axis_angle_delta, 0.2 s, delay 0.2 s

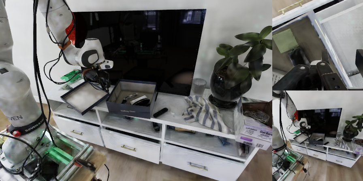R 445 -29 169, 2 0 -100, 24 97 0, 38. Camera -148 -642 714, 70 43 -57, 49 -87 -6

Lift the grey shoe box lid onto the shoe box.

position: -2.7 10.3 -5.5; rotation: 0.09 -0.79 0.60 5.0; gripper: 3.9
